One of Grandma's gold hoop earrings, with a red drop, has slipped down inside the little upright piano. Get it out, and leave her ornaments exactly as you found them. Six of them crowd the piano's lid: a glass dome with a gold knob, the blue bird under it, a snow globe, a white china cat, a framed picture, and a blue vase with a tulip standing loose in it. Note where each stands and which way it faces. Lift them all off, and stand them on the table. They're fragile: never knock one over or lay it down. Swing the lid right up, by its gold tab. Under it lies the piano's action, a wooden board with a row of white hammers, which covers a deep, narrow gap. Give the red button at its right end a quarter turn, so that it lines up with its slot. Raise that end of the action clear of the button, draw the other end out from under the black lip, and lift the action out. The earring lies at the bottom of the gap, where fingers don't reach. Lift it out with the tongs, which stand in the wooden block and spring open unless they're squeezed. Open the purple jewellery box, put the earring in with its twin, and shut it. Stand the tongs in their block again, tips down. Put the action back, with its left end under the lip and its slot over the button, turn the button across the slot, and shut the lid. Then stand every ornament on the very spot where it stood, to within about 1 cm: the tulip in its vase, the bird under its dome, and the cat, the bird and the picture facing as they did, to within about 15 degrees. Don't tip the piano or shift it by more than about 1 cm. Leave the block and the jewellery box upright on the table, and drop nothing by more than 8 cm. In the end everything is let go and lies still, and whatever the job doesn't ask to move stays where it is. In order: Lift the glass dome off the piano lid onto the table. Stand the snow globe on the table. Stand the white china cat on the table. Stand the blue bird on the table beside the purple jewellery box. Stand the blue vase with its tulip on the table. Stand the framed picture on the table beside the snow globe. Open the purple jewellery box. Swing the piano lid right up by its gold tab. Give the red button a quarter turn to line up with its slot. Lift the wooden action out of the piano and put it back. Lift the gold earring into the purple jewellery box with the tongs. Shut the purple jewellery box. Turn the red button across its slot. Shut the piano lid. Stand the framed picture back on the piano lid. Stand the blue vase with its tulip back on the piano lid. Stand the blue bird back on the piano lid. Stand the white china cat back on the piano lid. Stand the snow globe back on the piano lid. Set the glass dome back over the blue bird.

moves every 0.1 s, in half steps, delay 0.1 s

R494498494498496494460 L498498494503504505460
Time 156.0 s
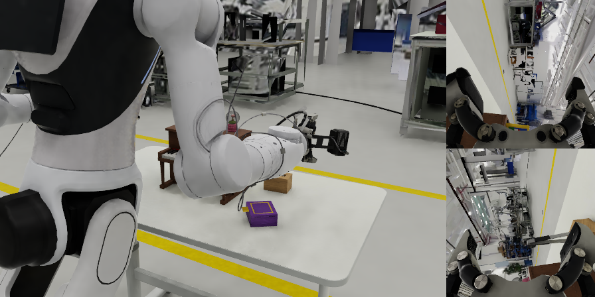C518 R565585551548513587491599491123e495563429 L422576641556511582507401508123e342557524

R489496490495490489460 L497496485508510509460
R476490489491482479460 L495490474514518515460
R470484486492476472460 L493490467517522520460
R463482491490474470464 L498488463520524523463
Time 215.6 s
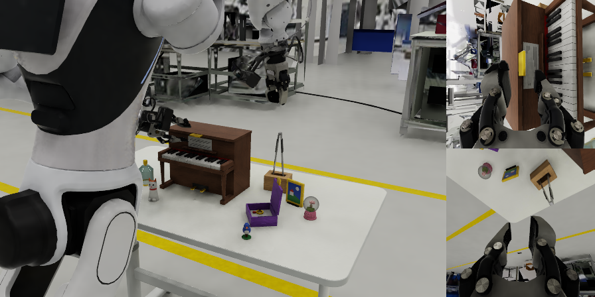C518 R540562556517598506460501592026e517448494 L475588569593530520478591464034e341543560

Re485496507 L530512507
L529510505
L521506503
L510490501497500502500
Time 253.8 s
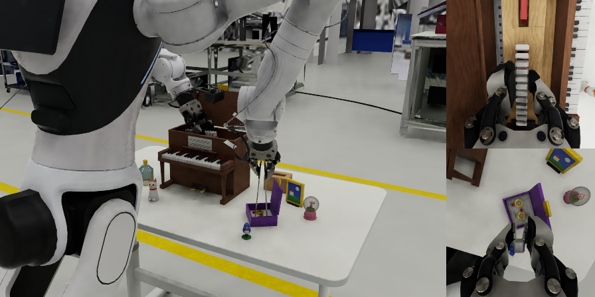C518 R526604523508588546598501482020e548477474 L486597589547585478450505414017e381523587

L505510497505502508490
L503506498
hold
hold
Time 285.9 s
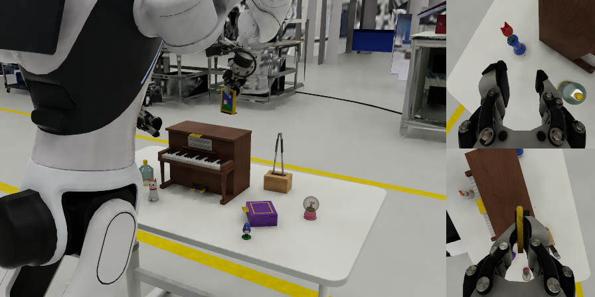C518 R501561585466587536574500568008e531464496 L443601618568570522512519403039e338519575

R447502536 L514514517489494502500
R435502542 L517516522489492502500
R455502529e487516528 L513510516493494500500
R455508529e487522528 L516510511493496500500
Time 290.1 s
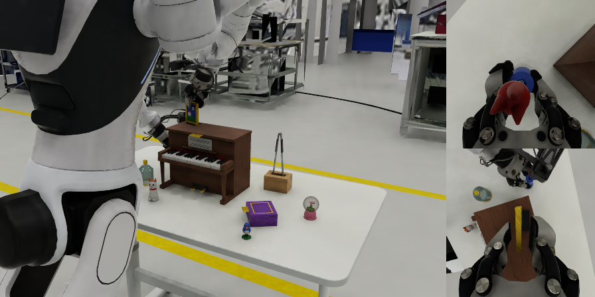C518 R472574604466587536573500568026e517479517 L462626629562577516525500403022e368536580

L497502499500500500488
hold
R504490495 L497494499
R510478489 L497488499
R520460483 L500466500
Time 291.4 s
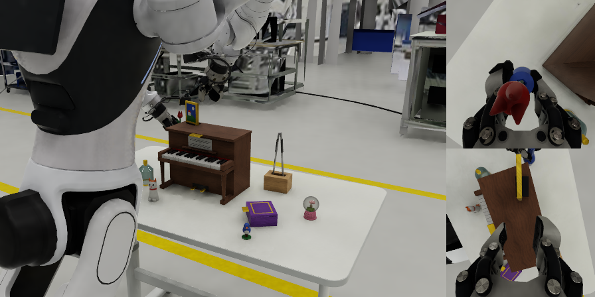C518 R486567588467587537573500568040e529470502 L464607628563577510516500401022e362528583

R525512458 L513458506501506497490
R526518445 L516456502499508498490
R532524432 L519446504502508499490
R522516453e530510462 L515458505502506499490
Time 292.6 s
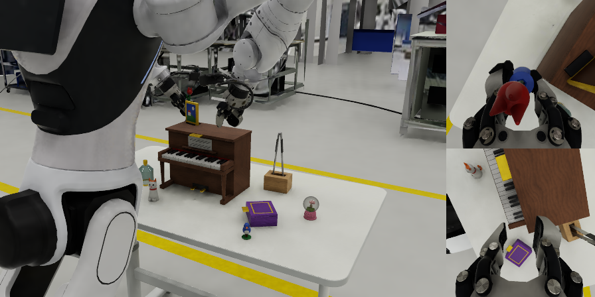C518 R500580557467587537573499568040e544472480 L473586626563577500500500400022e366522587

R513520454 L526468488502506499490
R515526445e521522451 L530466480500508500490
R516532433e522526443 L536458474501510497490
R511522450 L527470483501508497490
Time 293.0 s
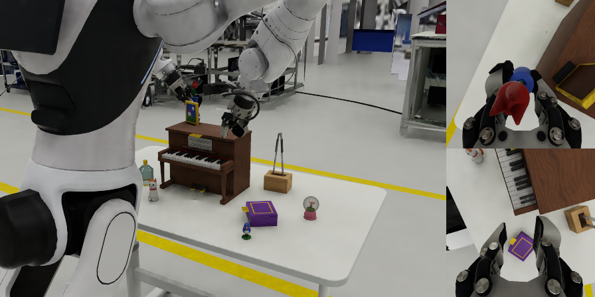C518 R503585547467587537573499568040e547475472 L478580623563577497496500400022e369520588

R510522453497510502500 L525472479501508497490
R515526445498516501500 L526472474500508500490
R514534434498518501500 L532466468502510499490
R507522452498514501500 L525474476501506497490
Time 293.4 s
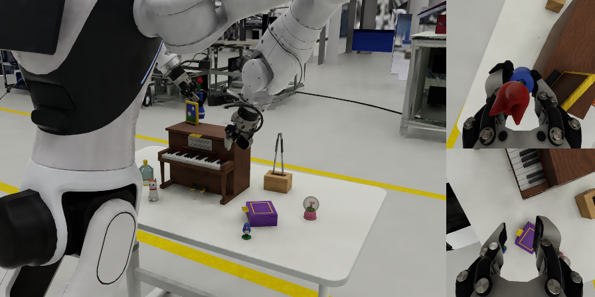C518 R506590536470587538578499563040e550478463 L483575618563577494490500401022e372519589

R507522452497516502500 L523478473499506498490
R512528445497522499500 L522478467500508500490
R511534433496526500500 L528472458501510497490
R505522452497516502500 L521480470501508497490
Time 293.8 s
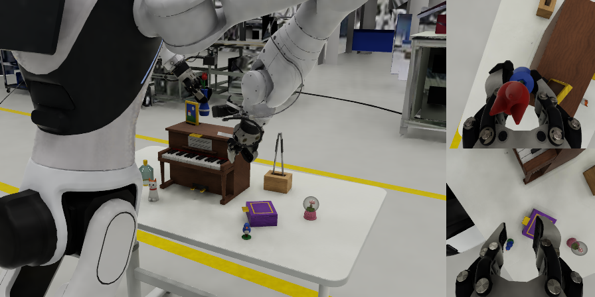C518 R509596526476588540586500552040e551482454 L487571612563577490485500401022e374518589

R506524453498516501500 L518484469502508499490
R511530447497522499500e497528444 L518482462500508500490
R507536434496526500500e496532438 L522480453500510500490
R504524455498520501500 L517486468502506499490
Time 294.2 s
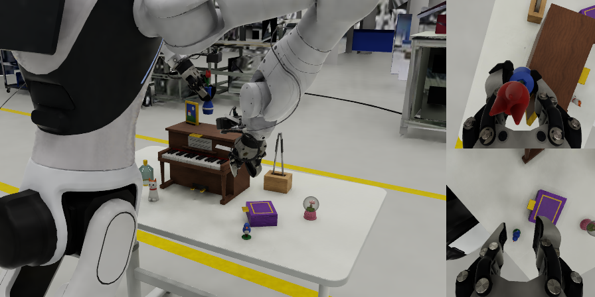C518 R512602515482589541592500539040e551486445 L490569605562577487479500402022e375518589

R501524454498518504500 L514492470501506497490
R510530449498522501500 L512494466499506498490
R509536440497524499500 L512494464500506500490
R504526455497518499500 L510496472
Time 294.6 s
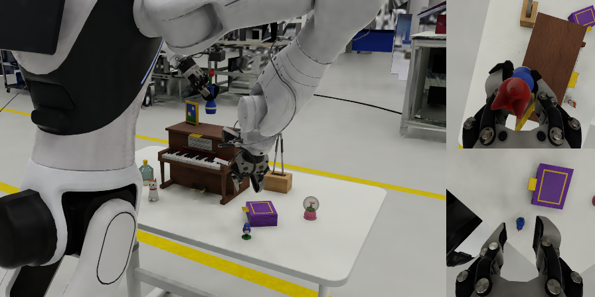C518 R514608505489590543597500525040e550490438 L492567599562577485476500403022e377518589

R499526462497514502500 L507500481500504500490
R502524470498514501500 L504502488
R504526469498512501500 L502504489
R501520476498510501500 L503502491
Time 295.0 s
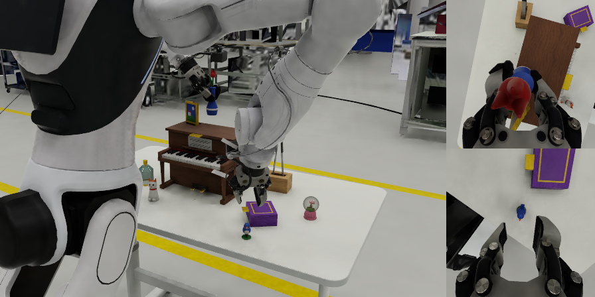C518 R515613497493590542599500515040e549493434 L493567596561577484474500403022e377518589

R501518480497508499500 L503502491
R499514484500508500500 L505500492e502512496
R500510488e501504502 L503500493
R498510494e500508500 L504500495
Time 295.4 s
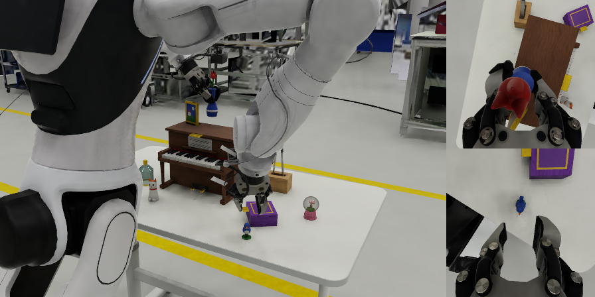C518 R515616494496591542600500510040e548496432 L493568594561577484474500403022e377519589

R501514497498502501500 L503500498
R500514500 L503500498
R500514500500504500500 L503502498
R498508501
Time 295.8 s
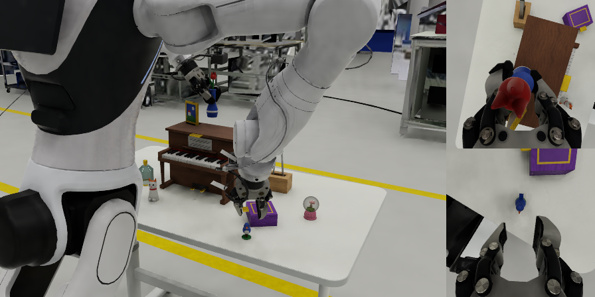C518 R515619493497591542600500508040e548498430 L494569594561577483474500404022e378520589

hold
hold
hold
hold
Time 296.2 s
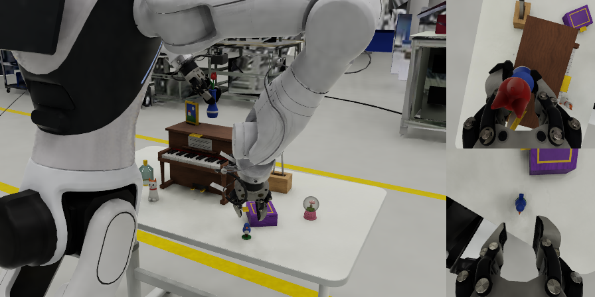C518 R515619493497591542600500507040e546502427 L494569594561577483474500404022e378520588

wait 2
R500514507 L500504500499502498490
R500530514 L500510500
R507548526501510502500e554506634 L500522500
R499558543504506502500e603480729 L499530498
R510546530e614454738 L499522498
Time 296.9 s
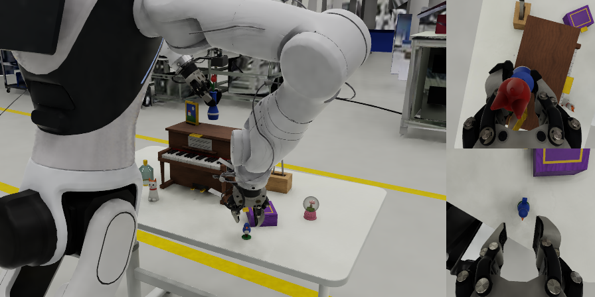C518 R513625496496591542600502507040e538514415 L494571594562576483473500404022e378521588

R517552522e610454743 L499518498
R520554523e603456743 L500518500
R520546520e594454734 L499518498
R517536520e585450724 L499512498
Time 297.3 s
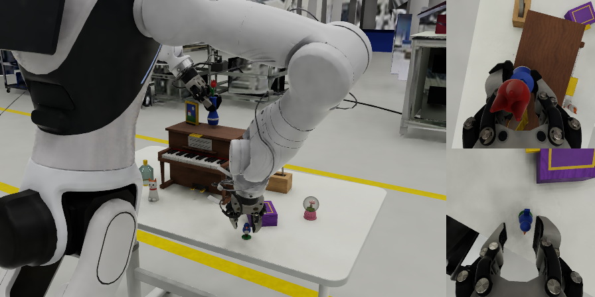C518 R513632499496591542600502506040e541518423 L494575594562576483473500404022e378523587

R511518514e578440705 L499506498
R503506508e573434691 L499506498
R501502502500500500470e570430686 L500502500500500500519
R500500500500500500470e572428685 L500502500500500500519
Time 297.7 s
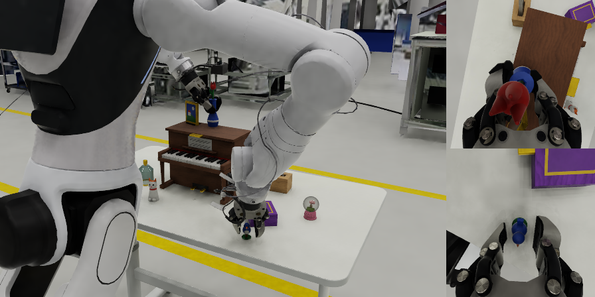C518 R515635501497591542600500507034e543520427 L494577594562576483473500404023e378523587

R500500500500500500480e572428685 L500500500500500500515
R500500500500500500489e572428685
R500500500500500500489e572428685
R500500500500500500489e572428685
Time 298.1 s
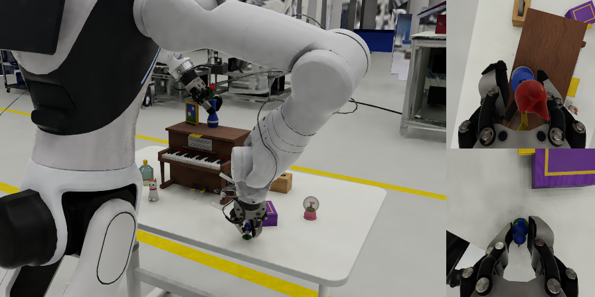C518 R515635501497591542600500507021e543520427 L494577594562576483473500404039e378523587

Re572428685
R500486500e572420675 L494494502
R500474500e571412666 L488486503
R495454515e572402656 L472468508
R490438528e570400648 L464454514
R478424555e569400655 L449442516502496499505
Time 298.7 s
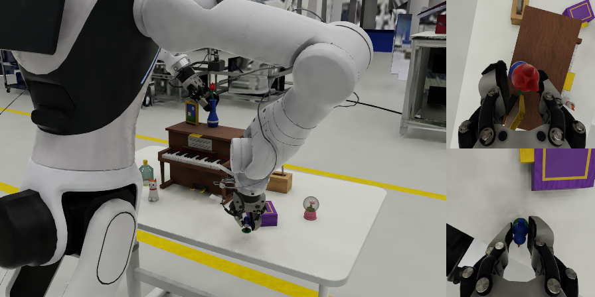C518 R514629502497591541600500507021e543518427 L490573594562577482473499404039e374521588

R471420569e569402665 L437438517502492499506
R468428573e569402672 L435454514502492496500
R471440566e566396676 L439472506502494496500
R474446560e564388680 L440482499499494498500
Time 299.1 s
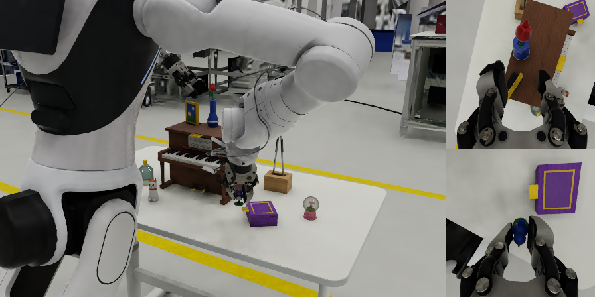C518 R510617512497591540600500507021e545517429 L480564596563576485476501403044e363517588

R482466538e563382671 L462488501
R481466541e561372675 L463502495500494500500
R479460545e560366685 L452514485501494497500
R471450562e558356696 L440520484501494497500
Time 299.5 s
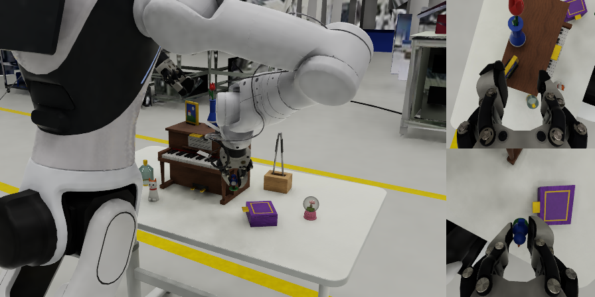C518 R506608522497591540600500506021e546520434 L470562595565575487480500402044e353515585

R479466542e554350679 L460512490
R479468542e552338680 L467520486500496500500
R478462547e548330688 L460530478500494500500
R471452562e546320696 L447542473498492501500
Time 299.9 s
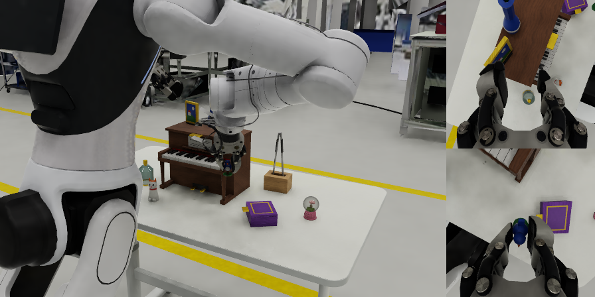C518 R502601530497591541600500506021e547523442 L462566592566574490484501401044e344514581

R481468541e542314675 L466528481e466502477
R481470541e537304671 L470530479500496500500e471504478
R478466547e532298679 L468536473501494497500
R472456563e528290687 L457548466499494498500
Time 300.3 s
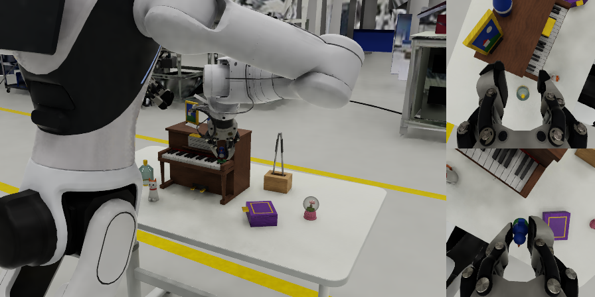C518 R497595539497591541600500507021e548525452 L455572588567574493488501401044e336514576

R482472542e526286662 L470532476
R482472542e521278653 L473532477498496501500
R477468548e515274659 L473538472500494500500
R470460564e508268667 L462552460498494501500
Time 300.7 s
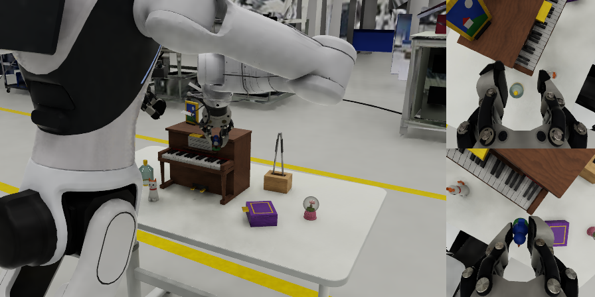C518 R493589548497591541600500507021e548526463 L449579584568573495492501400044e331512573

R479474542e510266637 L475532473
R481474541e505264630 L475534473498496501500
R476472551e497260635 L476540470501494497500
R470464564e489256641 L467552457497494499500
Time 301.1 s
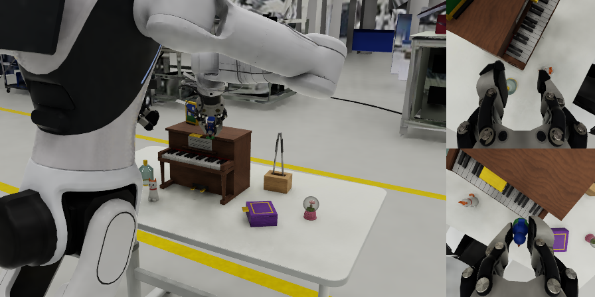C518 R489583557497591541600500507021e546525474 L444587578569573498495502400044e328512570

R479476542e495258613 L476532470
R481480544e489258607 L479532471498496501500
R475480554e480258613 L477540467501494497500
R469474566e472254618 L471552455497494499500
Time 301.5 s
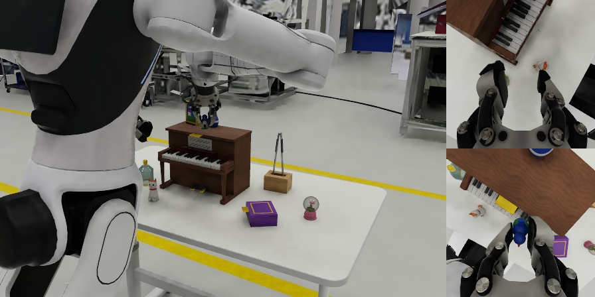C518 R485579565497591541600500507021e544523484 L441593573569572500499501400044e326512568

R478482543e480256594 L480534470
R478490543e474262588 L484534468499498498500
R473494551e467264593 L483540466501496497500
R471492555e464264592 L477548458498494501500
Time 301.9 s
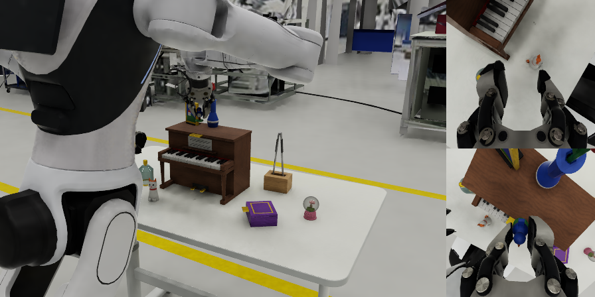C518 R480576577497591541600500507021e538522495 L436602566570571503502501400044e325514566

R479494537e472264575 L489530472
R486504526e477270567 L494526476497498499500
R488512522e478274562 L498524482
R489516519e480274561 L498524482500498500500
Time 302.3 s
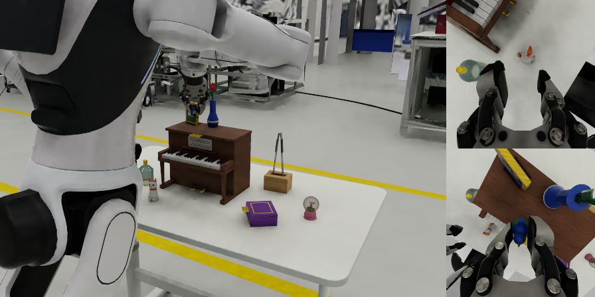C518 R476576584497591542600500507021e534521501 L434609561570571504505501400044e326517565

R490514514e481272560 L500520486
R492512510e483268559 L499516487499498498500
R494508509e485266557 L499512491
R494510506e486264556 L501512494
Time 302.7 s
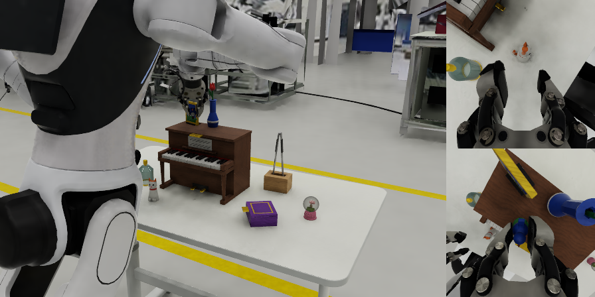C518 R475578587497591542600500507021e531523503 L433612558571571505507501400044e327520565

R496514505e488264558 L508512497
R497516502e488264558 L508512497
R498510501e490260559 L506508498
R498506501e490256559 L502504499
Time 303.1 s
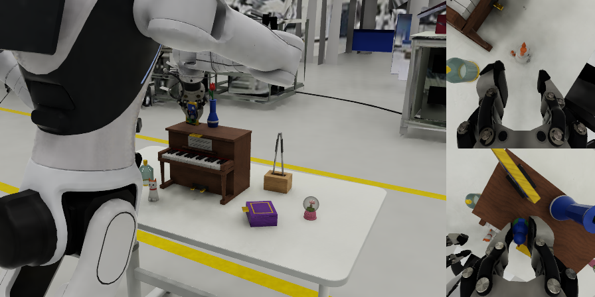C518 R474580588497591542600500507021e530524503 L435615558571571505507500400044e328522565

Re493254559
Re493252559
Re493252559
Re493252559
R497504499 L511512498498498501500
R497510499 L522524498
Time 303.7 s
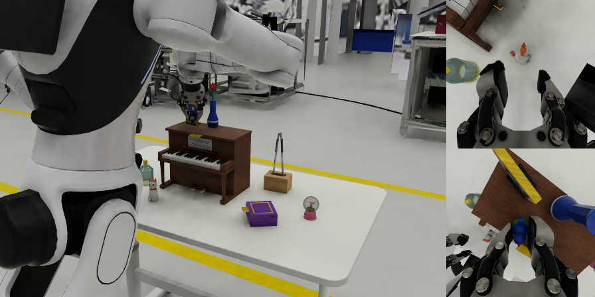C518 R474581588497591542600500507021e530525503 L435615558571571505507500400044e329523565

R497516499 L539536498
R498520501e485542488 L549546502
R500514500e484546486 L535530503
R494512494 L525520503
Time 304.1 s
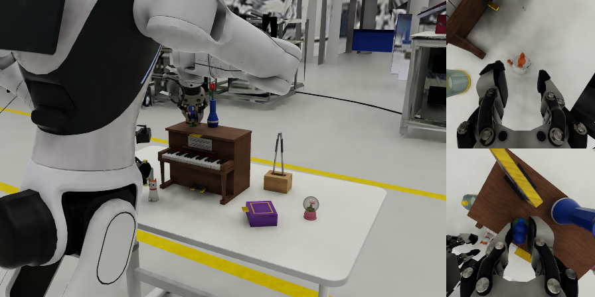C518 R475584588498591542600499508021e529529502 L442623557570571505508499400044e334531565

R496506498 L527522504
R498504501 L524518501
R500502500e484534489 L516512502
R500502500e481540486 L508506502
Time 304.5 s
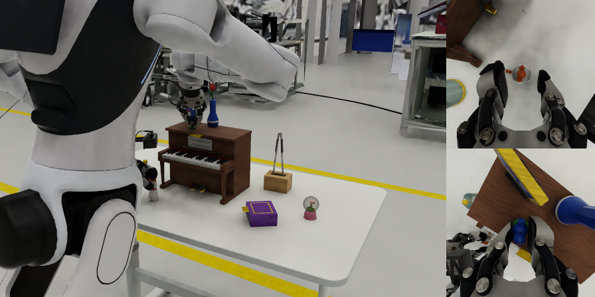C518 R474585588498591542600499507021e527533501 L446627558570571505508500400044e338536565

R492504495 L507502503
R494500499499500503520 L504500502502500499469
R500500500498500501520 L501498502502500499469
R503500501500500500515 L503498501500500500480
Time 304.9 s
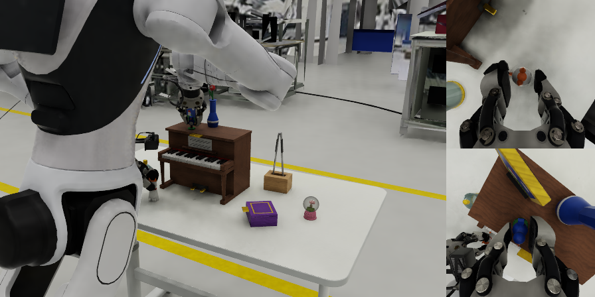C518 R474585588496591541600501507031e525537500 L447627558570571506508500400030e339536565

L502498499500500500488
L502498499500500500488
L500498500500500500488
hold
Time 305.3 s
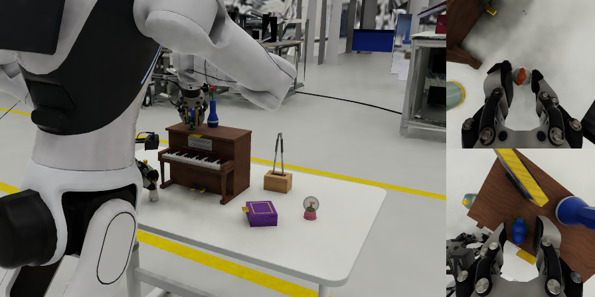C518 R474585588496591542600501507039e525537500 L447627558570571506508500400026e339536565

R501488494 L501492502
R501478490 L501484502
R504456481e508500490 L504464502
R508440471e515496486 L507448503
R519442459507498503521 L519432500
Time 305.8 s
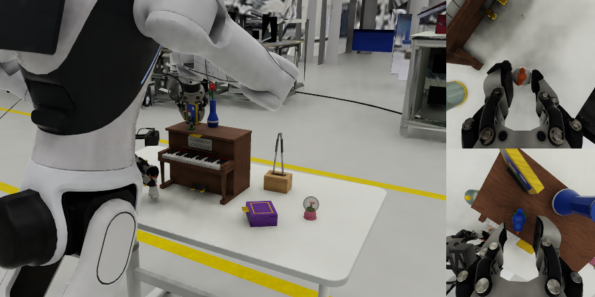C518 R474579584497591541600500508039e527537498 L447623557570571505508500400026e338535566

R538452452510498501521 L527426497
R553480446507498500513 L532432494
R556500447506498501500 L531444497
R559510448506498501500 L530450495
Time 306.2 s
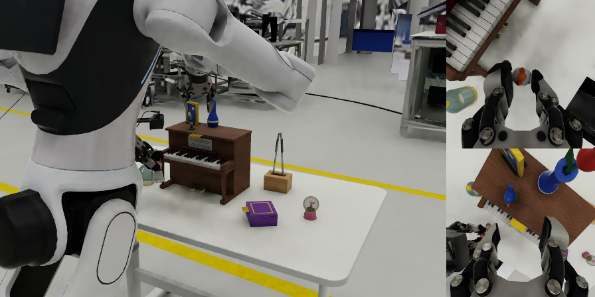C518 R481572575495589546599501510060e534536489 L452610556570572505508500400026e338532567

R539508468 L522466498
R538514471504500500500 L524468496
R545518463508498502500e528492425 L527464497
R559528452e530488407 L537450495
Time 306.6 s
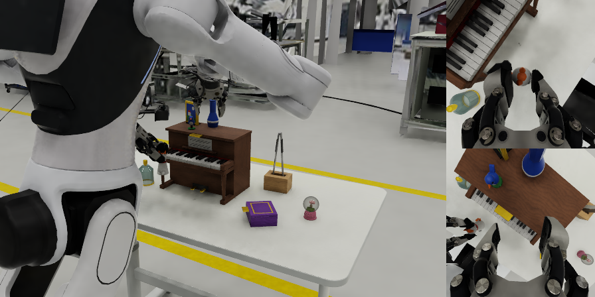C518 R489574568493586550599501512060e540536475 L456603555569572506508500400026e339532569

R547520465502502499500 L527464497e510512501
R543520467504500500500 L527466497e512512500
R547526462507498503500 L528464496
R561534454504500502500 L536454496
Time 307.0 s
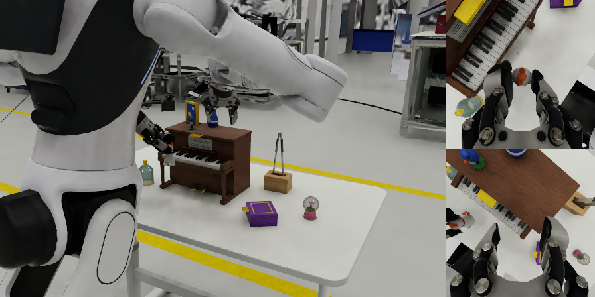C518 R498578561491584553599502514060e544534461 L462596554569572506508500400026e343534570

R545524466 L528466499
R545524466503500498500 L528466499
R548526464507498500500 L532464501
R561536454503500501500e496472424 L539454501
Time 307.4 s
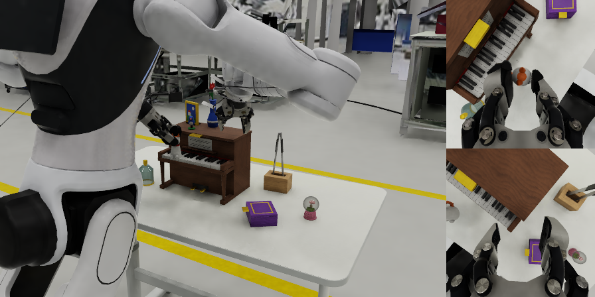C518 R507582555490582557599502515060e545530447 L467590554569572505508500400026e347536572

R548526467e495482448 L527466501
R548526467503500501500 L528466503
R551528465507498500500 L532464505
R565538453504500500500 L539456508
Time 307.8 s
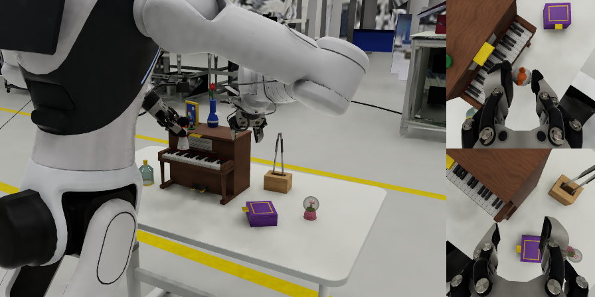C518 R516587548488579560598502517060e545524436 L473583554570572505508500400026e353537574

R545528466 L529470508
R548528467500502500500 L528470510
R549528466506500501500 L530468514
R563538454504500500500 L538460518
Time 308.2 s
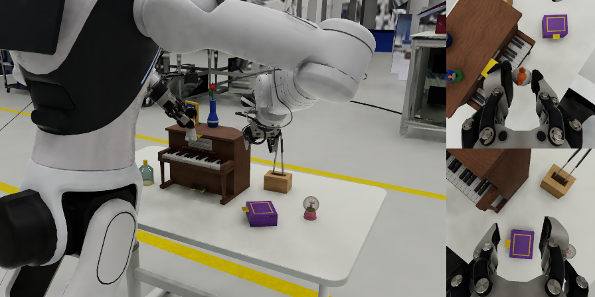C518 R525592542487576563598502518060e545517429 L478576555570572505507500400026e359537576

R545530463 L529472515
R545530463502500499500 L526474519
R548530464506498501500 L528474525
R562540453503500501500e495490484 L534468530
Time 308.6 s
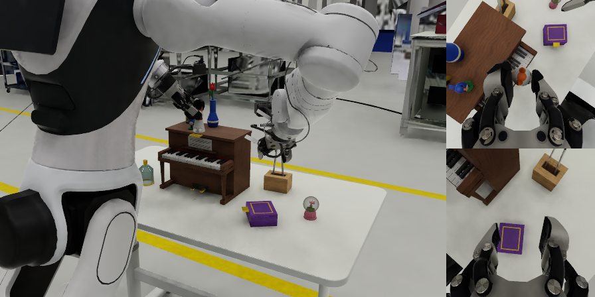C518 R534597536485574566598502520060e544512426 L484571558570571505508500400026e365537578

R545528466 L524476523
R546528468502500499500 L517484527
R550528467506498501500 L517488534
R563536457504500500500 L520486542
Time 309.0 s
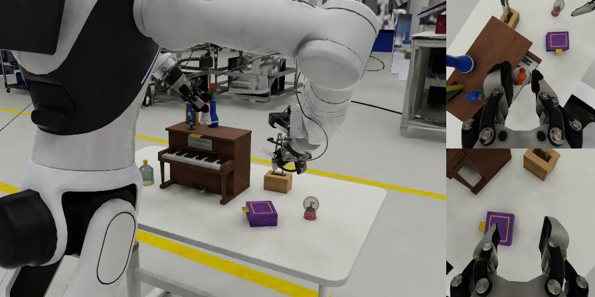C518 R541602530484572568598501522060e544511424 L488567562570571505507500400026e369536580

R543528467 L514490529
R543528467503500501500 L507498529
R549530466506498501500 L505504533
R556536461503500501500 L506504539
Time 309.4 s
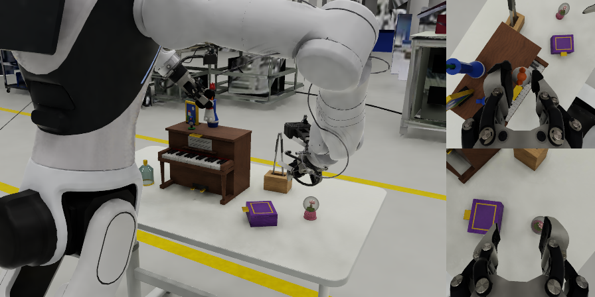C518 R552607523482568571597501523060e543512424 L491566569570571505507500400026e370534581

R539528472503500501500 L505504533
R532524479503500501500 L501506523
R528524484504500502500e490534499 L499508520
R526522488e490534499 L498508516
